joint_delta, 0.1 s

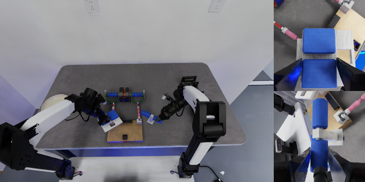R joints 2 99 70 -84 -49 -61, 233 -171 145, -28 75 -60, 63 -33 -70, 28. L joints -23 83 58 -45 19 27, 263 123 118, 14 -43 -89, -82 -56 14, 62. Camera -126 -53 815, 64 -1 -76, -1 -100 0

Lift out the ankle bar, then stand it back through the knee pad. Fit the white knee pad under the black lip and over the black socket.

R500497501487518503472 L452521508492552557459
